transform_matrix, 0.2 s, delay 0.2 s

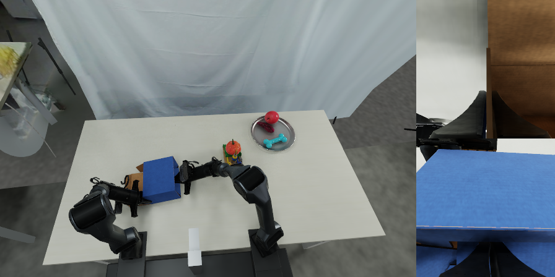R 261 115 87, -6 87 -49, 100 7 0, 0. L 178 229 53, 5 -65 -76, 99 12 -4, 3. Camera -149 -11 1054, 56 -4 -83, -3 -100 3
right matrix: -0.029 0.998 -0.061 0.261 0.489 0.067 0.869 0.115 0.872 -0.005 -0.490 0.087; gripper: 0.000
left matrix: -0.116 0.992 0.045 0.178 0.754 0.118 -0.646 0.229 -0.646 -0.041 -0.762 0.053; gripper: 0.003

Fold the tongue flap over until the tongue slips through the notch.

right matrix: -0.030 0.998 -0.057 0.266 0.498 0.065 0.865 0.066 0.867 -0.003 -0.498 0.092
left matrix: -0.109 0.993 0.048 0.179 0.758 0.114 -0.643 0.230 -0.643 -0.034 -0.765 0.052; gripper: 0.000
